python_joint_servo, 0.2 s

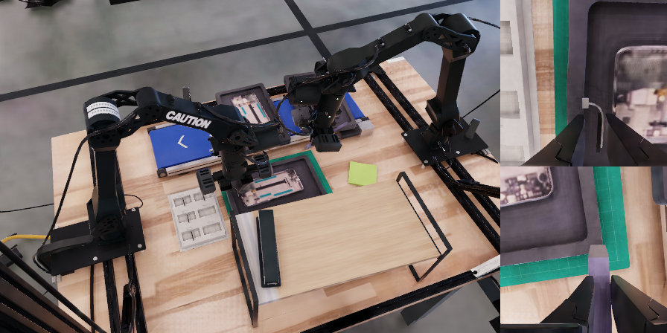R joints -10 106 75 -52 1 -1, 70 -102 94, 4 13 -99, 99 -17 2, 9. L joints 2 105 68 -53 0 -88, 5 141 62, 0 0 -100, -1 -100 0, 10. Camera -526 279 894, 57 -19 -80, -32 -95 0
right.servo_j([-0.173, 1.841, 1.316, -0.900, 0.013, -0.012])
right.gripper.move(0.009)
left.servo_j([0.042, 1.828, 1.180, -0.922, -0.001, -1.540])
left.gripper.move(0.010)

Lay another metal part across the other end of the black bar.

right.gripper.move(0.000)
left.servo_j([0.052, 1.965, 1.386, -0.990, -0.002, -1.536])
left.gripper.move(0.000)
